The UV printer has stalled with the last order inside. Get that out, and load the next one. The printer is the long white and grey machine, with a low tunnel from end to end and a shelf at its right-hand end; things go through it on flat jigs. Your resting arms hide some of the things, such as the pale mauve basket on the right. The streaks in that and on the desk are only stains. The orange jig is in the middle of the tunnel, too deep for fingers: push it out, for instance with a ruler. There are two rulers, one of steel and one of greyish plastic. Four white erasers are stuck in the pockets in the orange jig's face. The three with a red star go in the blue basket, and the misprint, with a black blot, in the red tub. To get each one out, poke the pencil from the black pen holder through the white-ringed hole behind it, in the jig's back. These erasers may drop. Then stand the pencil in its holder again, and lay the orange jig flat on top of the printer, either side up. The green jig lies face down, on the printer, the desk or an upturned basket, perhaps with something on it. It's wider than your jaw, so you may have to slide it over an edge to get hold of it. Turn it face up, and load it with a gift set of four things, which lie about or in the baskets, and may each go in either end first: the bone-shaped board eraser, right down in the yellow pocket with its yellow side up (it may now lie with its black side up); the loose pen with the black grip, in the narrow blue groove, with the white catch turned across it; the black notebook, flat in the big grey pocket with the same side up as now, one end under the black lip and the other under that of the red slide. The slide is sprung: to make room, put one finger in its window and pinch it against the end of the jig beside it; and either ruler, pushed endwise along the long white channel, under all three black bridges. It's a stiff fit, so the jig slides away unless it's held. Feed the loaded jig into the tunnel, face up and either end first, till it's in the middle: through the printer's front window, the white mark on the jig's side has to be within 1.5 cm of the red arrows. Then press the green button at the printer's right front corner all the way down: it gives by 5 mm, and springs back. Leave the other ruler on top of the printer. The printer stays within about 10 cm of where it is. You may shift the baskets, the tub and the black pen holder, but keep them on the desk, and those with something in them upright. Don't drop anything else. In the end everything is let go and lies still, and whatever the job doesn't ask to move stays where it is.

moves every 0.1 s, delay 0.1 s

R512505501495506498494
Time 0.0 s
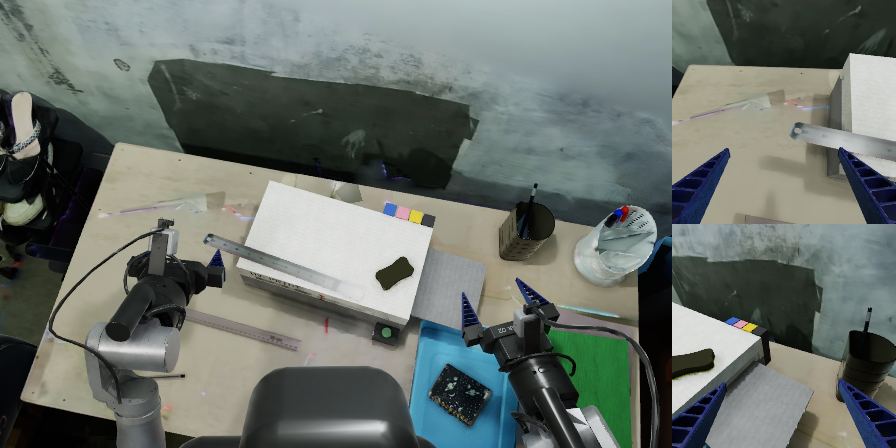C569 R574755322474528593596501527104e603706196 L435760341509561578599500488104e428752235

R524509502490512496494
R528507504489515496500
R528506504489514496500
R530507504489514497500
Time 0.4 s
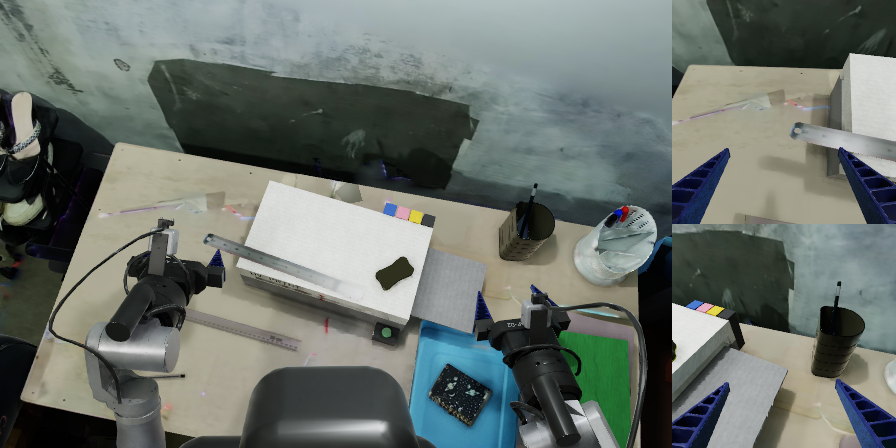C569 R584760321492543590599499510099e601710196 L435760341509561578599500488104e428752235

R532507503488514497500
R533507502487512498500
R533506501487511499500
R524504501492507499500
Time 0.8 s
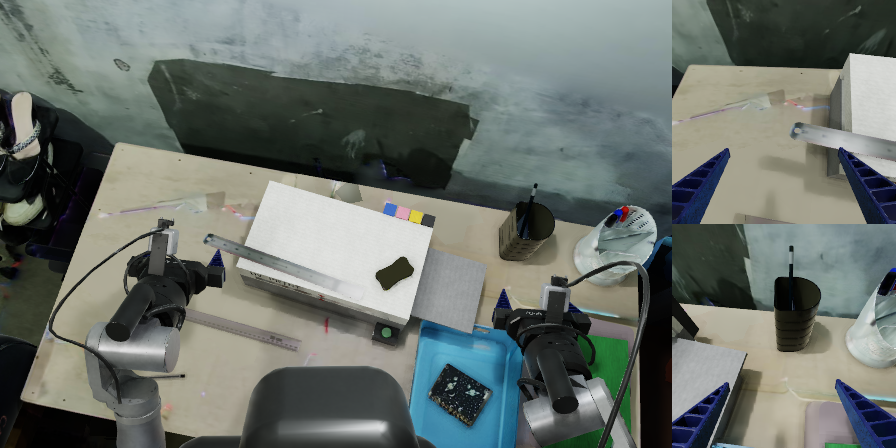C569 R599765321511562578599496489099e605711203 L435760341509561578599500488104e428752235

R523503499492505501492
R530507495488505504492
R531504498490505502495
R532504494490503501500
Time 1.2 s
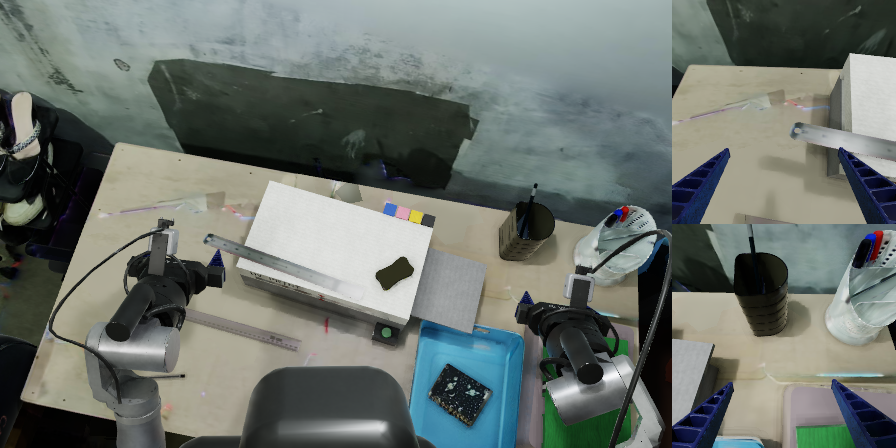C569 R608767319513571569599498484091e611704209 L435760341509561578599500488104e428752235

R532505491488501503500
R537504491488501502500
R536504490488500502500
R532503489489498501500
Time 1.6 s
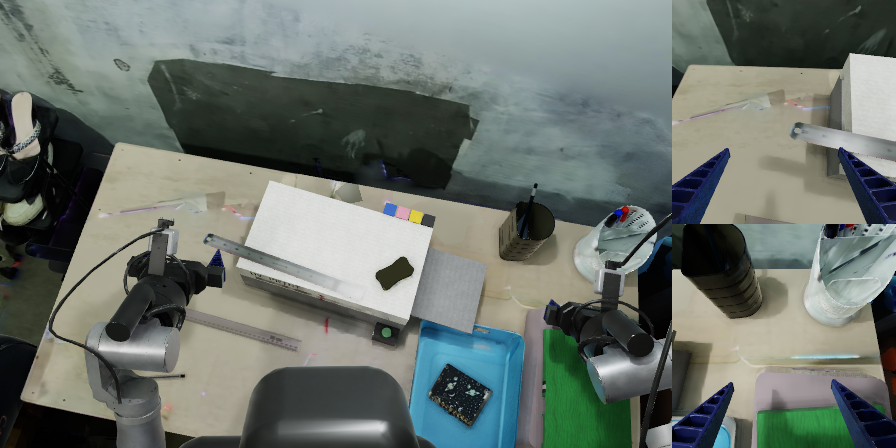C569 R620769315510582556599499484091e616694215 L435760341509561578599500488104e428752235

R529502490491498501500
R522502492493499501500
R514501496496500500500
R508504498498499500500
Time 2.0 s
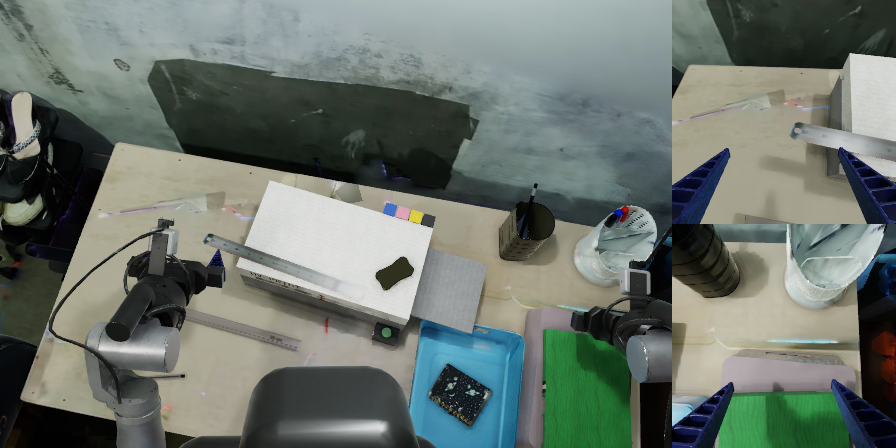C569 R630770311507589546599500486091e617688220 L435760341509561578599500488104e428752235

R506508497498499501500
R506508497498500501500
R505507499498500500500
R504506499498499500500
